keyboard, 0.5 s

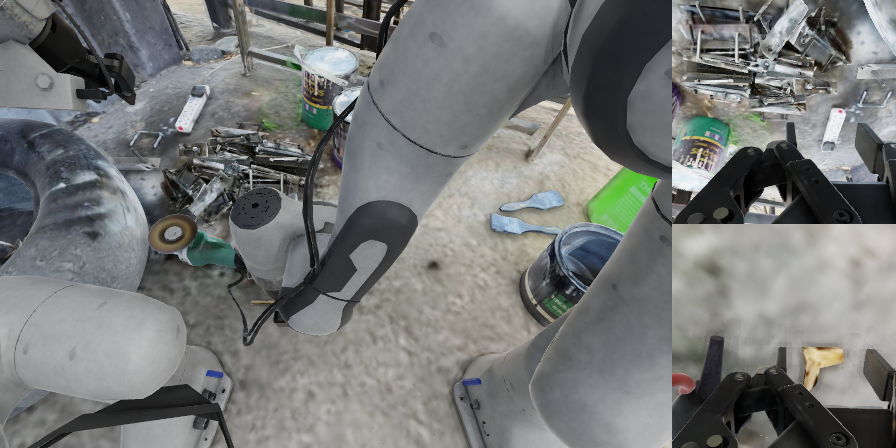R -104 676 259, 1 100 0, 1 0 -100, 62. L -354 306 459, -2 89 47, -100 -4 4, 50. Camera 701, -1 82 57, 100 1 0

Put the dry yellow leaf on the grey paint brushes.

R> f10 w1 e1 x40
